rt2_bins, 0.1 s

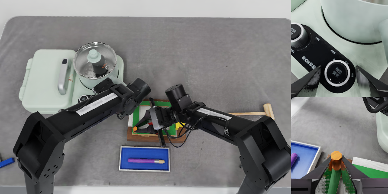R 262 22 69, -20 86 -48, 97 24 1, 12. L 370 132 72, 48 43 -77, 66 -75 0, 46. Camera 8 12 849, 44 -2 -90, 1 -100 3

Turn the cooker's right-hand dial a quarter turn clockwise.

0 128 128 129 128 128 128 255 128 128 128 128 128 128 119
